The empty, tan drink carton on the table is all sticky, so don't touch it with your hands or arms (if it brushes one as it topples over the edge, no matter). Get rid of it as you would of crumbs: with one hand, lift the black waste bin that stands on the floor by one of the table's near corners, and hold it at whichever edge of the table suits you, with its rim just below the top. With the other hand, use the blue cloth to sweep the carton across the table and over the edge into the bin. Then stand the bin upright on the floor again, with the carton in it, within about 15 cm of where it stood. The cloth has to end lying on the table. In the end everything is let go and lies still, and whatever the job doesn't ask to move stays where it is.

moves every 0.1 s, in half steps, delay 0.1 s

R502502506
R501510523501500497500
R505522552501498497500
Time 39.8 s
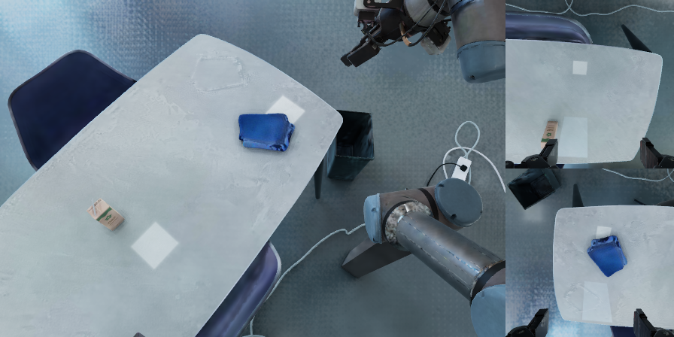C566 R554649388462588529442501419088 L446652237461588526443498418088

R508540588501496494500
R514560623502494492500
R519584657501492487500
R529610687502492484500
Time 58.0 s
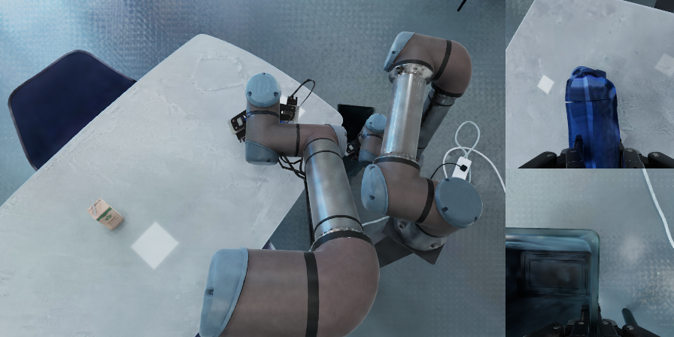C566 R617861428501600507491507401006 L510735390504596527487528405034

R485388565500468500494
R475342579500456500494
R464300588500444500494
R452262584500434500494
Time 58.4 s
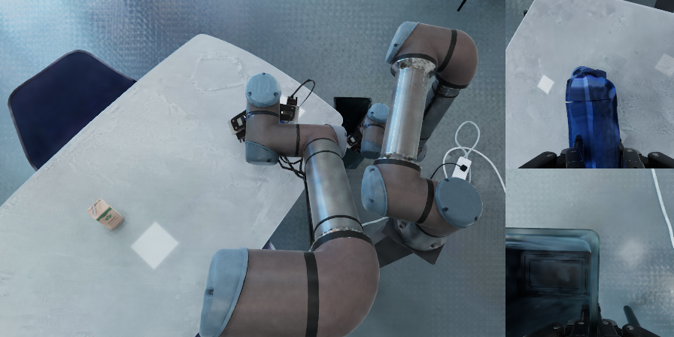C566 R616850435500600507502507400006 L510735390504596527487528405034

R458308561500446500494
R450288547500442500494
R440274530500438500494
R429250513500432500494
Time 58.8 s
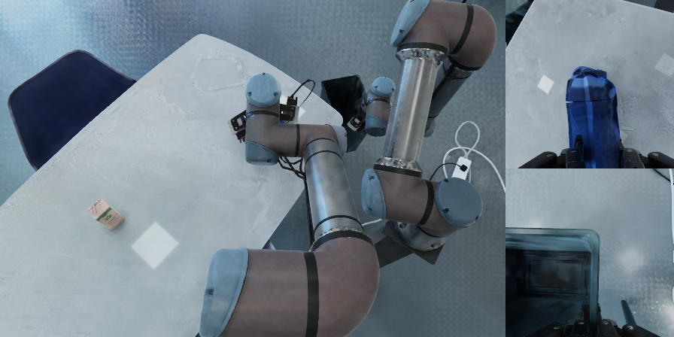C566 R611825444498600507526507404006 L510735390504596527487527405034

R443298504500446500494
R438294486500444500494
R436300468500444500494
R434302455500442500494
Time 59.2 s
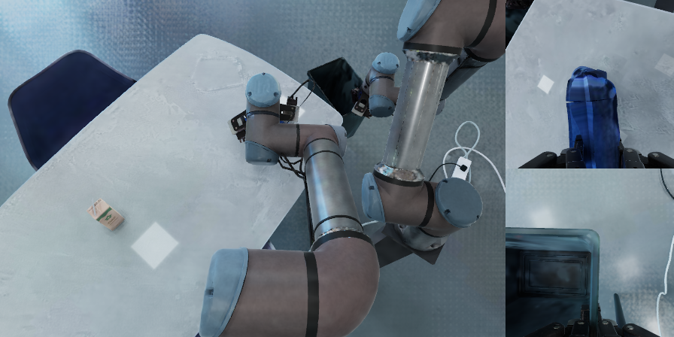C566 R603798445497600506549507413006 L510735390504596527487527405034

R435314445501444502494
R444342444501452502494
R457382452501464502494
R473424465500476500494
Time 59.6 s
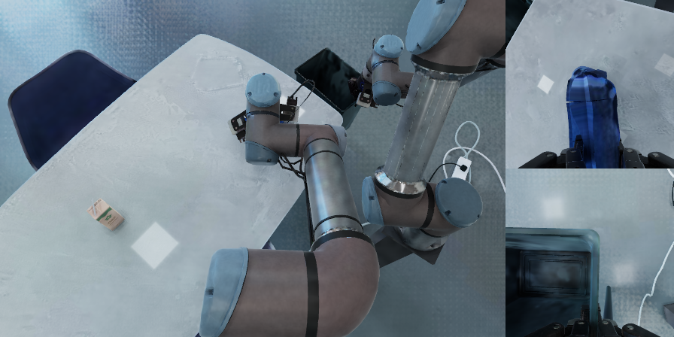C566 R596776440495600505567507426006 L510735390504596527487527405034

R483456478500486500494
R491478487500494500494
R496490493
R498496497
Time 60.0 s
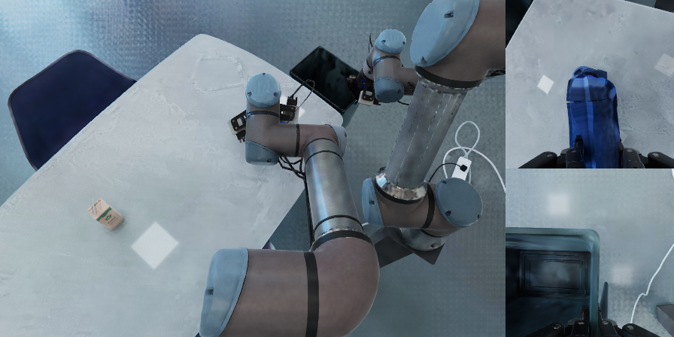C566 R593769437495600505573507432006 L510735390504596527487527405034

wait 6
L492494496
L482488490502504499490
L473482484
L467476479502508499490
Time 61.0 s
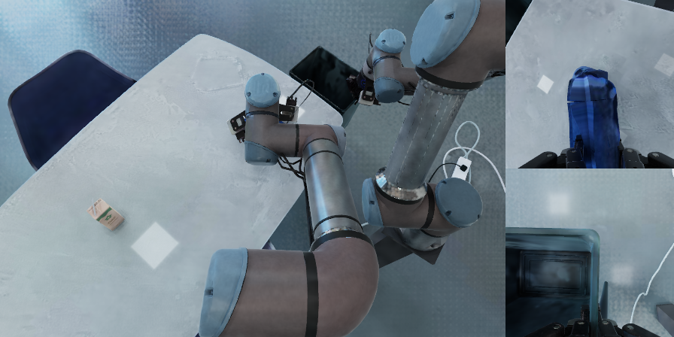C566 R593769437495600505573507432006 L510735390504596527486527405033

L471476481502506499490
L470476479502508499490
L469476478502508499490
L466474477503508498490
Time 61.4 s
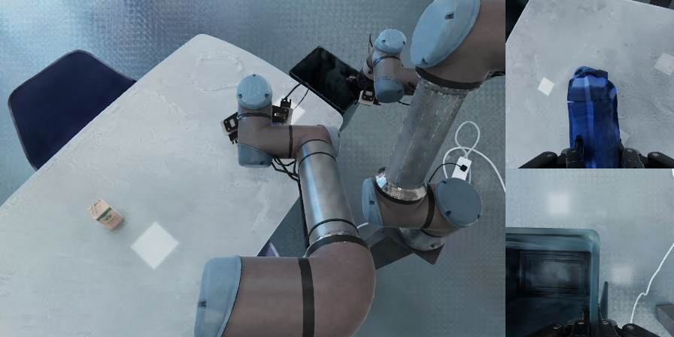C566 R593769437495600505573507432006 L506733387505596527484528405033

L465474475504508499490
L465472475504508499490
L463472476504508499490
L463472476502508499490
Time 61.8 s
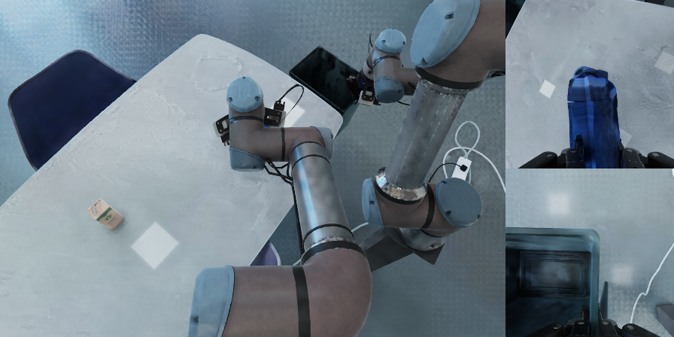C566 R593769437495600505573507432006 L502730385507596528481529406033

L463472476502508499490
L471478481502506499490
L472478480502506499490
L471478481502506499490
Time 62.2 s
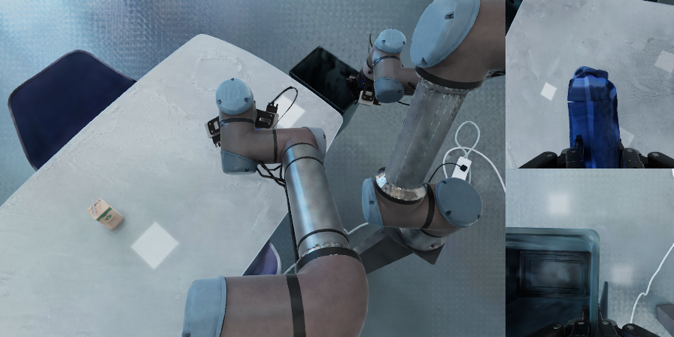C566 R593769437495600505573507432006 L498727382508595529478530407033

L470476479502508499490
L466474477503508498490
L465472475503508498490
L465472475503508498490
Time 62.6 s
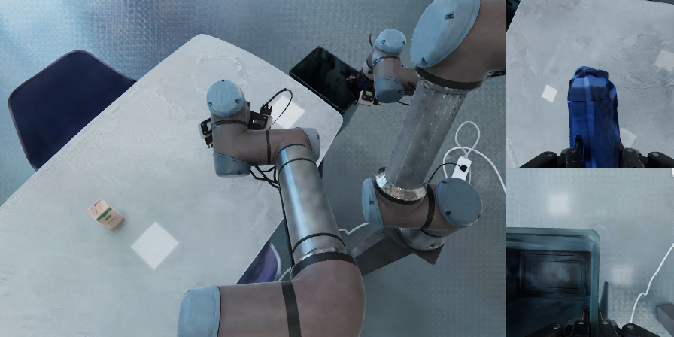C566 R593769437495600505573507432006 L494725380509595529475531408033

L465472475503508498490
L465472475502508499490
L471478481502506499490
L471478481502506499490
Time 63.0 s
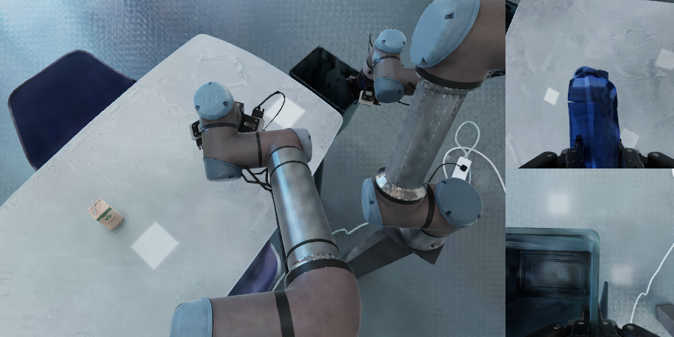C566 R593769437495600505573507432006 L490722377511595530473532409033

L471478481502506499490
L469476478502508499490
L466474477502508499490
L465474475503508498490
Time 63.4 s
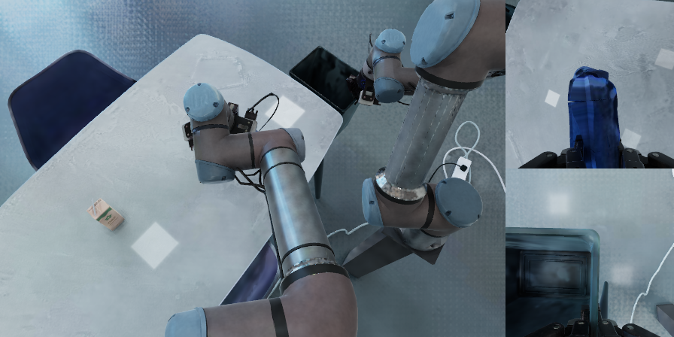C566 R593769437495600505573507432006 L486720375512595530470532410033

L465474475503508498490
L465472475503508498490
L465472475504508499490
L472478480503506501490
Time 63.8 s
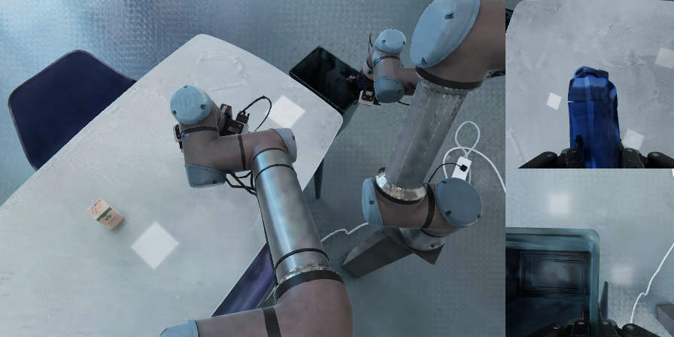C566 R593769437495600505573507432006 L482717372514594531468534412033

L472478480503506501490
L470478479502508499490
L469476478502508499490
L466474477502508499490
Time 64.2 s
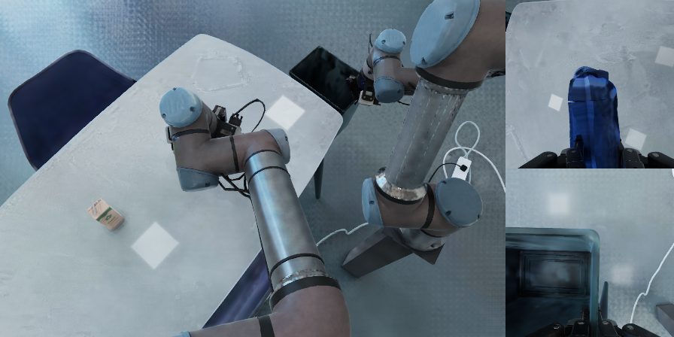C566 R593769437495600505573507432006 L478715369515594531465534413033

L464470478503508498490
L464470478503508498490
L464470478503508498490
L463470476503508498490
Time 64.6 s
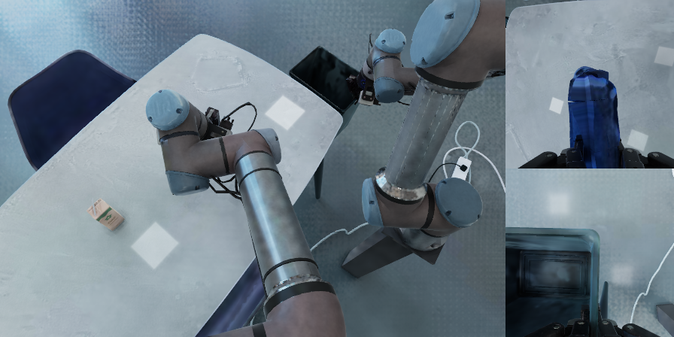C566 R593769437495600505573507432006 L474712367517594531463535414033

L472474483503506501490
L472474483503506501490
L471474481503506501490
L468474480503508498490
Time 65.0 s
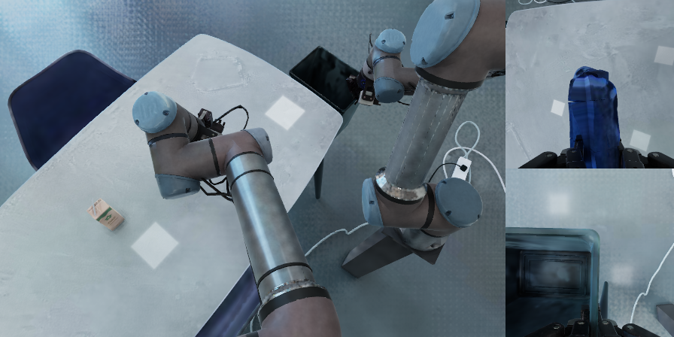C566 R593769437495600505573507432006 L470710364518593531460536416033

L464472478503508498490
L464472478503508498490
L463470476503508498490
L463470476504508499490
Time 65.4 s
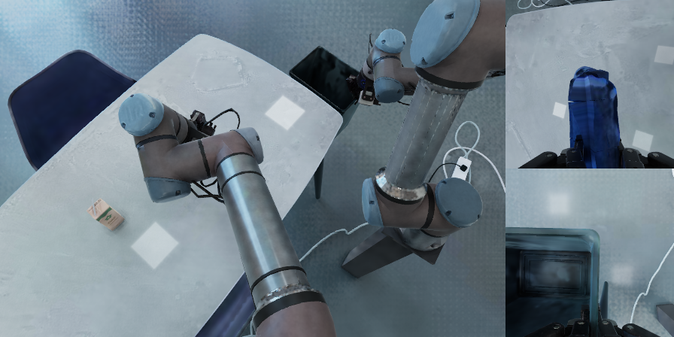C566 R593769437495600505573507432006 L466707362520593531458537417033

L463470476504508499490
L472476483503506501490
L472476483503506501490
L469476482502506499490
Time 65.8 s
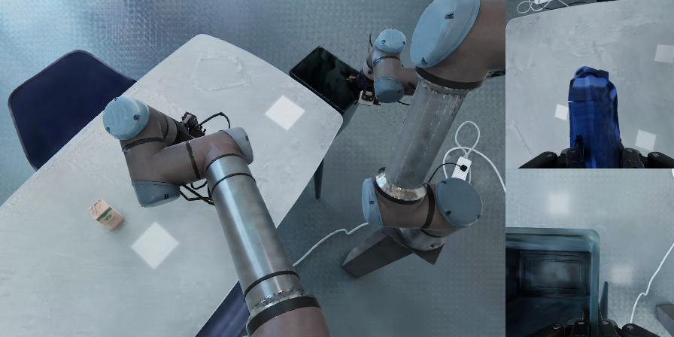C566 R593769437495600505573507432006 L462705359521593532455538419033

L467476479502508499490
L464474478503508498490
L463474476503508498490
L463472476504508499490
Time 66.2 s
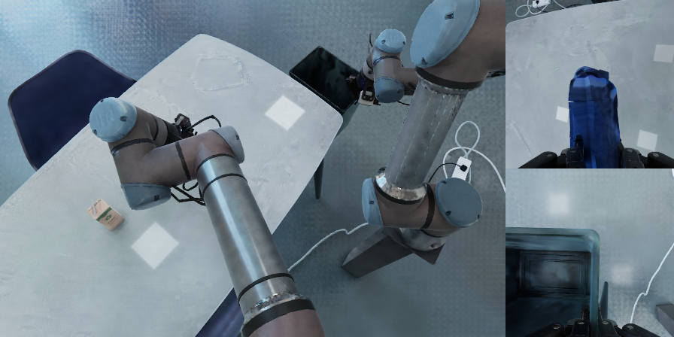C566 R593769437495600505573507432006 L459703356522592531453538420033

L461472478504508499490
L460472476503508501490
L469478482502506499490
L471478481502506499490
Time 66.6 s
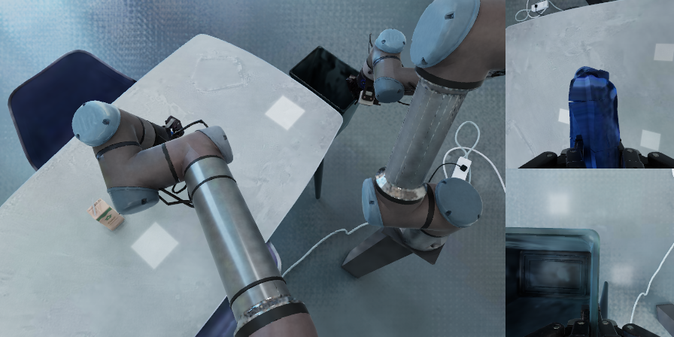C566 R593769437495600505573507432006 L454700354524592532451540422033

L470480479502506499490
L467480479502506499490
L463480476502506499490
L461480478504508499490
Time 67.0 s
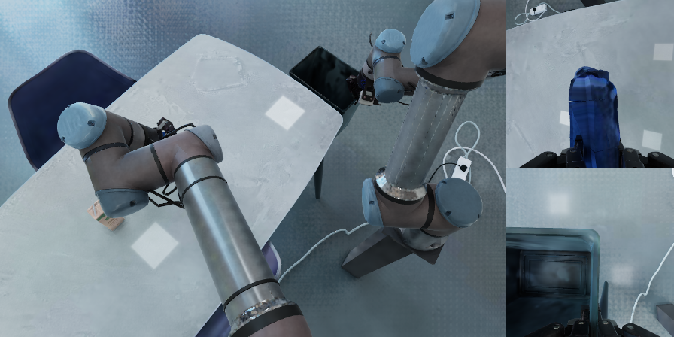C566 R593769437495600505573507432006 L450698351525592532449540424033

L460480476504508499490
L460480476503508498490
L460482476502508499490
L471484481
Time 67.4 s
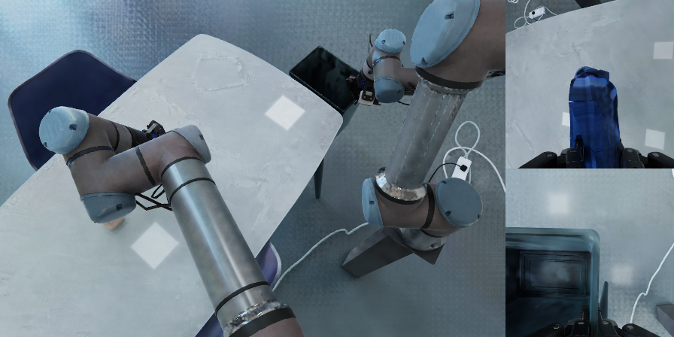C566 R593769437495600505573507432006 L446696348526591532447541426033

L471486481
L468486480502506499490
L464486478502506499490
L463486476502506499490
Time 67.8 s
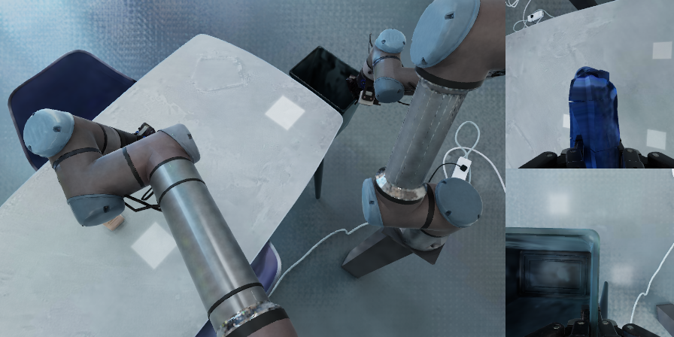C566 R593769437495600505573507432006 L442694346527591532445542427033

L460486476502506499490
L460486476502506499490
L459484474503508498490
L459484474503508498490
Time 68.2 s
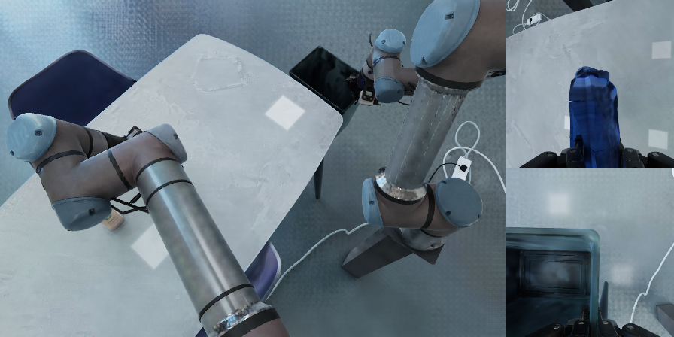C566 R593769437495600505573507432006 L437693343529591531444542429033

L468488480502506499490
L468488480502506499490
L468490480
L466490477503506501490
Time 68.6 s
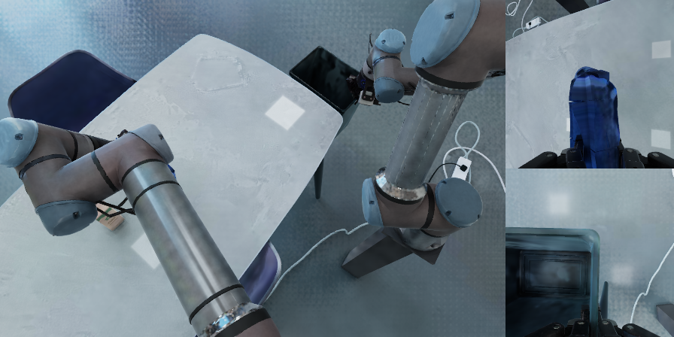C566 R593769437495600505573507432006 L433691340530590531442543431033

L463488476503506501490
L460488476503506501490
L459488474502506499490
L459488474502506499490
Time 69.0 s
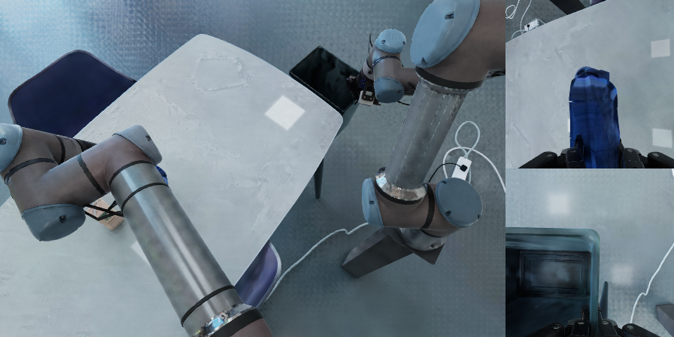C566 R593769437495600505573507432006 L429690337531590531440544433033

L459488474502506499490
L468490480
L468492480502504499490
L467492479502504499490
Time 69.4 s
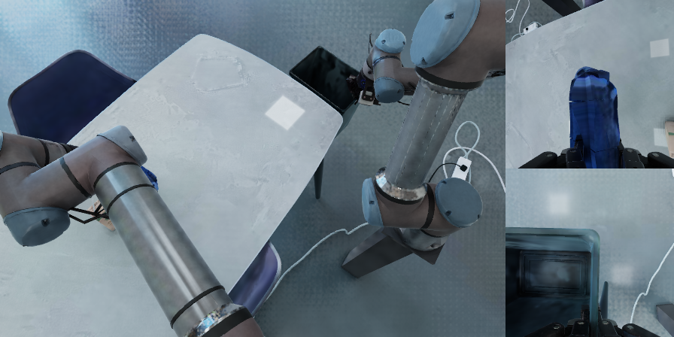C566 R593769437495600505573507432006 L424689334532590531439544434033

L463492476502506499490
L462492475502506499490
L459492474502506499490
L459492474502506499490
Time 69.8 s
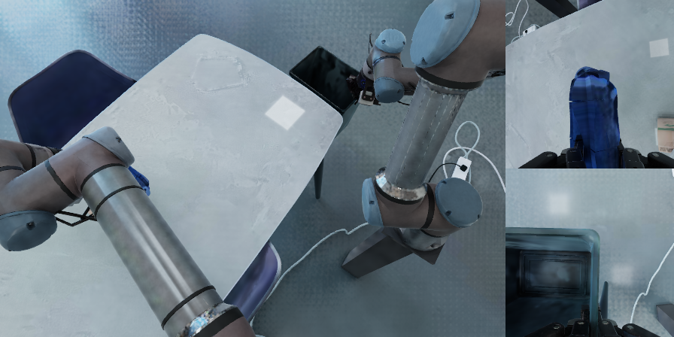C566 R593769437495600505573507432006 L420688331533589531438545436033

L459492474502506499490
L459492474502506499490
L468494480
L467496479
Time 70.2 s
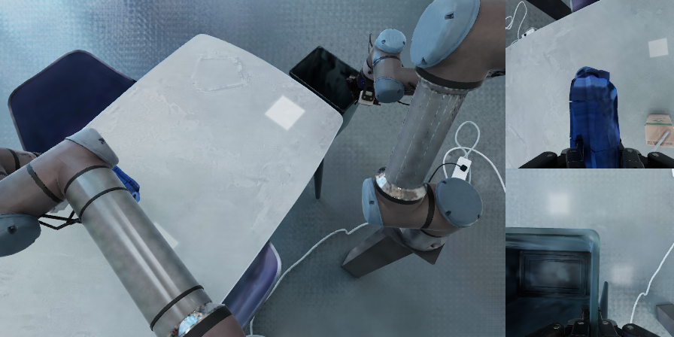C566 R593769437495600505573507432006 L415687328534589530437546438033

L467496479502504499490
L463496476
L460496476502506499490
L459496474502506499490
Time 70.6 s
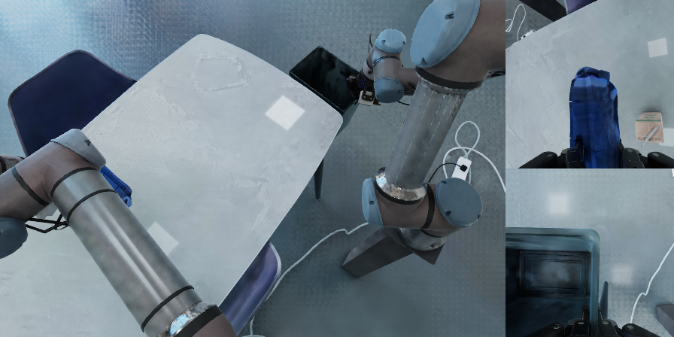C566 R593769437495600505573507432006 L411687326535589530436546439033

L459496474502506499490
L458496473502506499490
L458496473502506499490
L467496479
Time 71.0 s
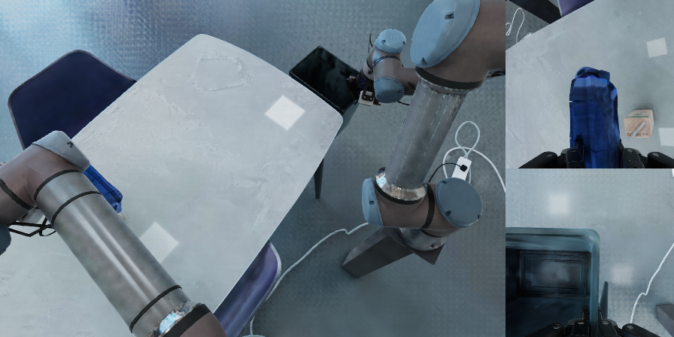C566 R593769437495600505573507432006 L406686322536588530434547441033

L467498479
L467498479503504501490
L464498478
L460500476503504501490
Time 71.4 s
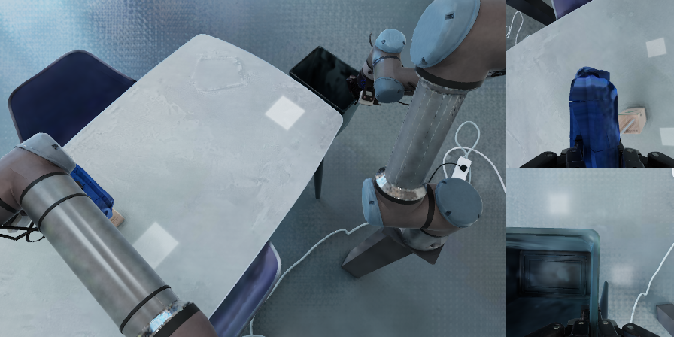C566 R593769437495600505573507432006 L402686320537588530434547442033

L459500474
L459500474502504499490
L458500473
L458500473502506499490
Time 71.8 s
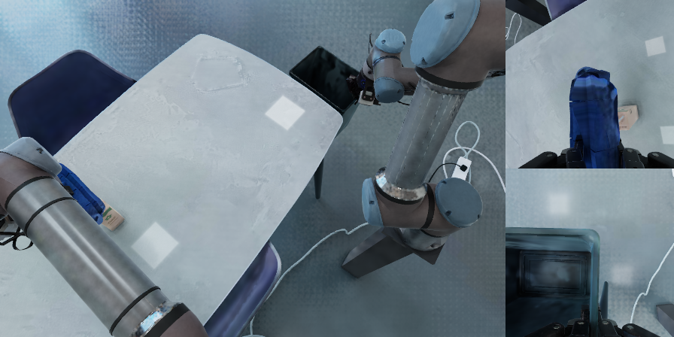C566 R593769437495600505573507432006 L398686317537588530433548443033

L467500479
L468502480
L468506480
L464508478502504499490
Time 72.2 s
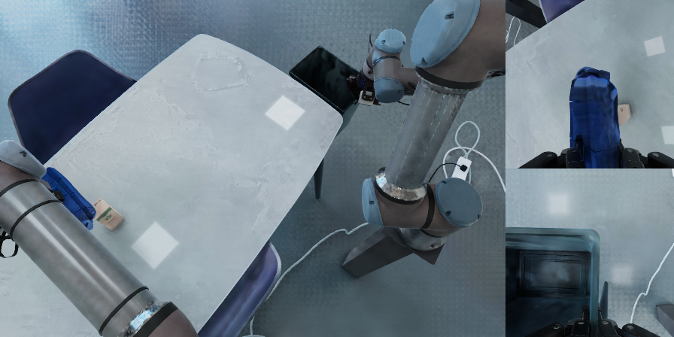C566 R593769437495600505573507432006 L393686314538588530432548445033

L461512478
L459512474
L459514474502504499490
L459514474
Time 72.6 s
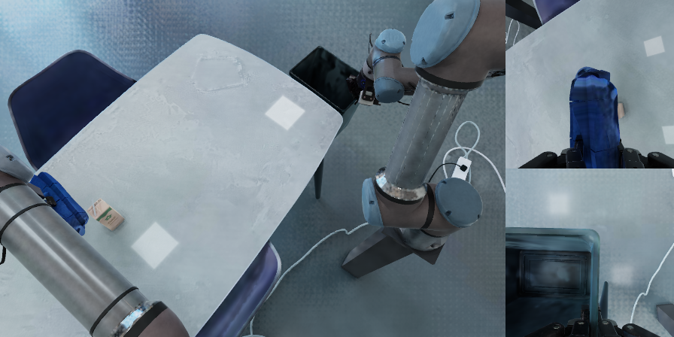C566 R593769437495600505573507432006 L389688311539587529431549446033

L459514474502506499490
L464520478
L468526480
L472534483
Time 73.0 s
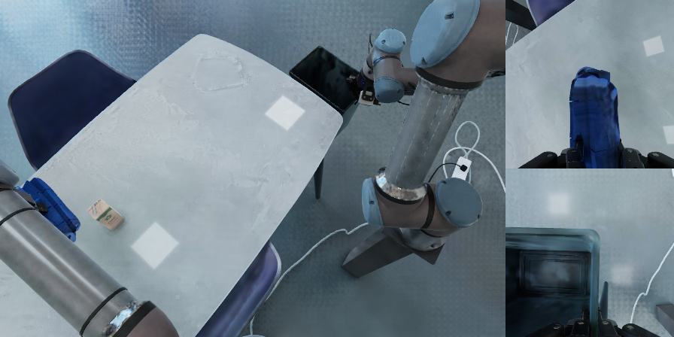C566 R593769437495600505573507432006 L384690308540587529430549448033

L475538483
L476540485500502500490
L476542485
L476544485502504499490
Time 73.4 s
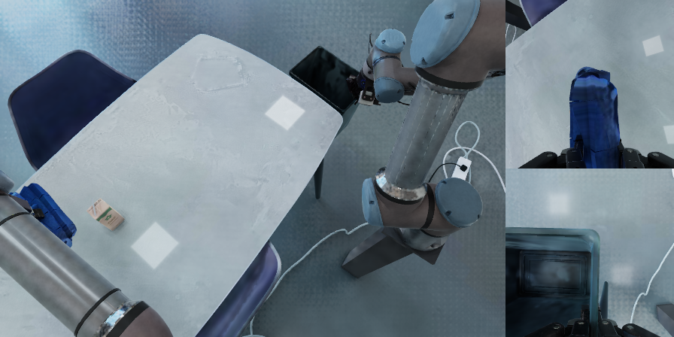C566 R593769437495600505573507432006 L381694306540587529430549448033

L477542484
L482544488
L487546492
L492548496
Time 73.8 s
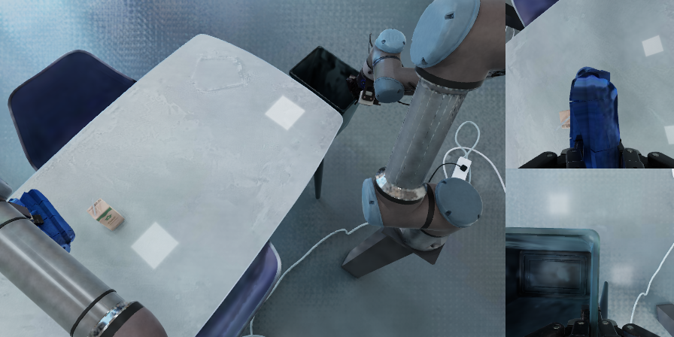C566 R593769437495600505573507432006 L379699304541587529429550450033

L496552498
L497552499
L497552499
L497552499
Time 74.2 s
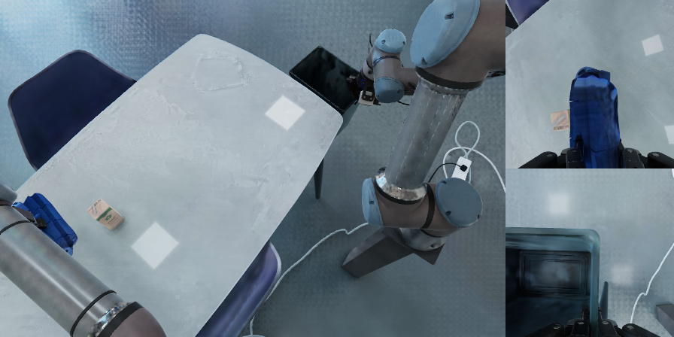C566 R593769437495600505573507432006 L378704304541587529429550450033

L497552499
L499540498
L500540500
L501540502
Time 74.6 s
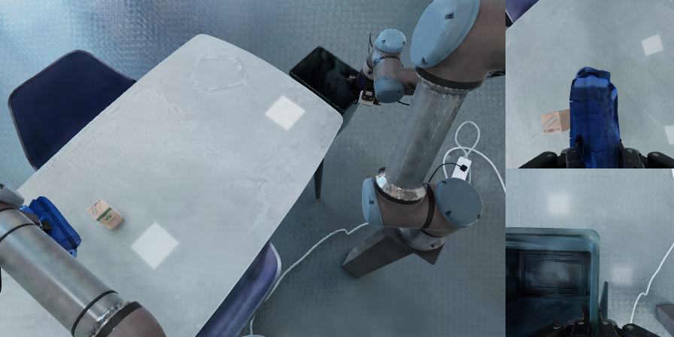C566 R593769437495600505573507432006 L377710304541587529429550450033

L501544502
L504548502
L504550502
L504552502
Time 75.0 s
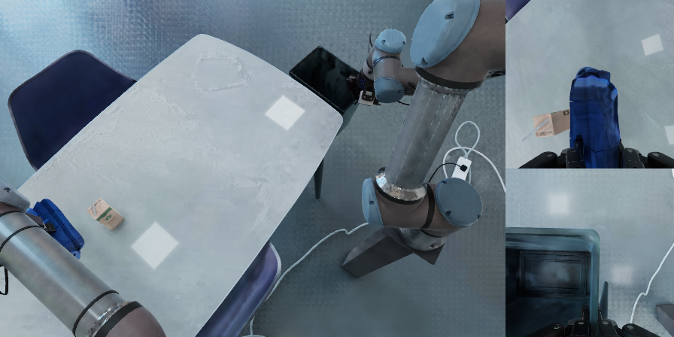C566 R593769437495600505573507432006 L378715304541587529429550450033

L505552504
L505550504
L505540504
L503538505
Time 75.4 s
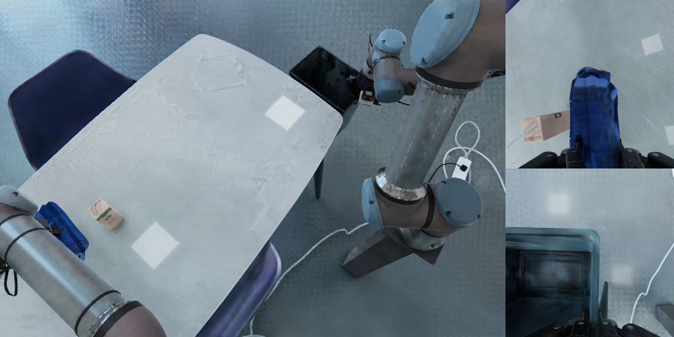C566 R593769437495600505573507432006 L378721304541587529429550450033

L503536505
L502536503
L504536502
L504534502
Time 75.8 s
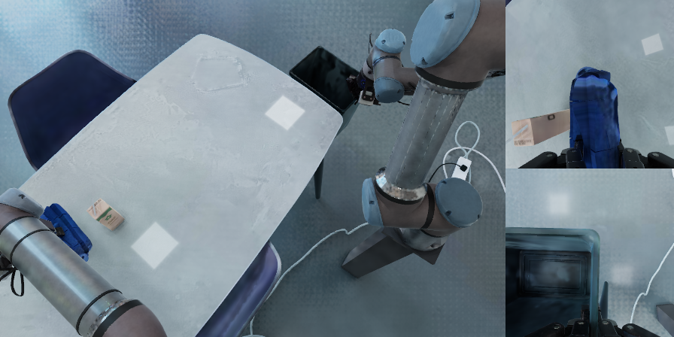C566 R593769437495600505573507432006 L378725304541587529429550450033

L504530502
L504528502
L502526503
L502524503
